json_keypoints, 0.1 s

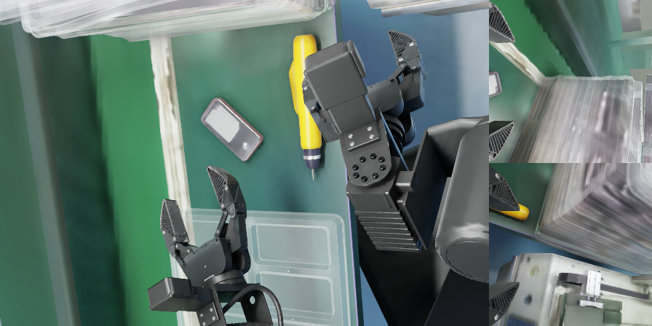R 318 -103 187, 62 12 -78, -4 -98 -18, 86. L 260 206 171, 91 17 -38, 19 -98 2, 93. Camera 246 -296 898, 1 49 -87, -40 -80 -45
{"right": {"points": [244.2, -117.5, 280.2, 320.4, -51.1, 196.6, 316.1, -155.2, 177.1]}, "left": {"points": [150.7, 185.5, 216.8, 270.6, 150.0, 172.5, 249.2, 261.2, 170.2]}}

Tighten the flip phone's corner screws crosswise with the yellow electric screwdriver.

{"right": {"points": [249.4, -97.9, 271.0, 318.3, -32.7, 181.7, 310.7, -131.6, 161.1]}, "left": {"points": [152.6, 174.1, 201.8, 272.7, 143.6, 155.5, 247.6, 252.0, 152.7]}}
